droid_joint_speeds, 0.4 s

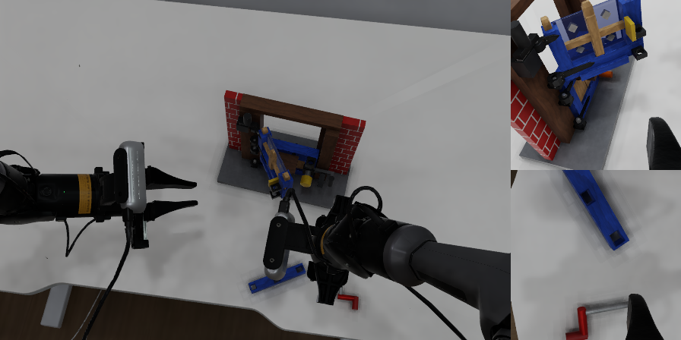R joints 47 104 -44 -12 23 -29, 225 -88 93, 18 8 -98, 98 -7 17, 36. L joints 1 112 -27 77 -62 5, 268 116 149, 29 -86 -41, -95 -21 -22, 19. Camera 5 -17 886, 39 5 -92, 13 -99 0

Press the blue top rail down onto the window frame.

[-0.08, 0.29, -0.33, 0.95, 0.25, -1.91, 0.63, 0.00, 0.00, 0.00, 0.00, 0.00, 0.00, 0.80]
